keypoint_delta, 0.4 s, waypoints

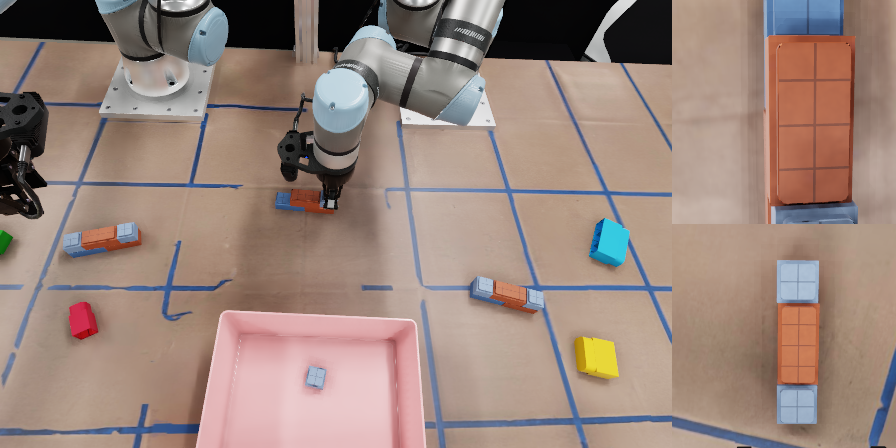R -446 534 336, 0 100 0, 26 0 -97, 50. L 32 673 449, 1 99 12, 7 -12 99, 32. Camera 714, 5 87 49, 100 -6 0

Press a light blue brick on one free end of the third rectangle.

R500500500500500500500500500 L500503500497504468502496531
